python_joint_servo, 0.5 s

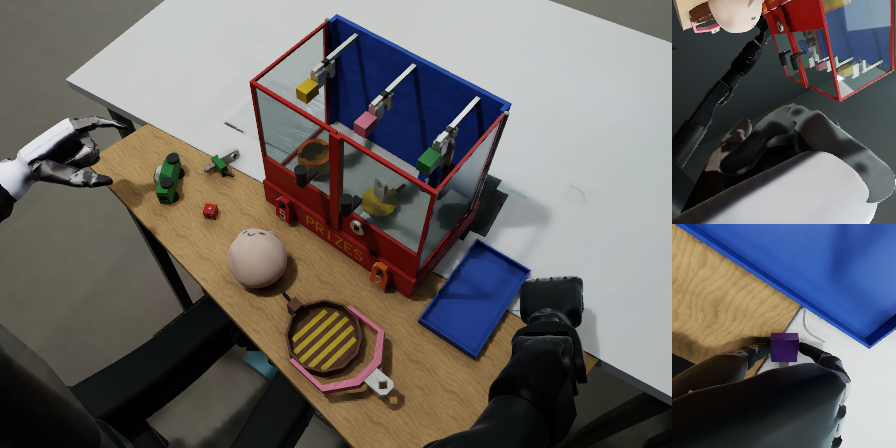R joints -64 -38 77 58 -35 -19 -2, 622 -337 11, 14 -15 -98, 77 64 1, 26, tips -22 105 164, -24 152 181, -27 98 112, -47 103 114, -63 103 107. L joints 15 26 17 -32 -6 8 -8, 329 272 165, 39 -90 19, 83 43 34, 73, tips 47 93 160, 48 186 161, 42 111 102, 62 113 95, 78 117 89. Camera 156 -340 821, 40 37 -84, 68 -74 0
right.servo_j([-1.112, -0.662, 1.337, 1.017, -0.603, -0.340, -0.042])
right.gripper.move(0.026)
right.move_thumb(-0.022, 0.105, 0.164)
right.move_index(-0.024, 0.152, 0.181)
right.move_middle(-0.027, 0.098, 0.112)
right.move_ring(-0.047, 0.103, 0.114)
right.move_little(-0.063, 0.103, 0.107)
left.servo_j([0.255, 0.447, 0.291, -0.561, -0.110, 0.131, -0.139])
left.gripper.move(0.073)
left.move_thumb(0.047, 0.093, 0.160)
left.move_index(0.048, 0.186, 0.161)
left.move_middle(0.042, 0.111, 0.102)
left.move_ring(0.062, 0.113, 0.095)
left.move_little(0.078, 0.117, 0.089)

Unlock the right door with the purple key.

right.servo_j([-1.124, -0.690, 1.332, 0.956, -0.590, -0.323, -0.005])
right.gripper.move(0.000)
left.servo_j([0.248, 0.438, 0.274, -0.572, -0.062, 0.118, -0.129])
left.gripper.move(0.033)
left.move_thumb(0.048, 0.100, 0.159)
left.move_index(0.049, 0.174, 0.163)
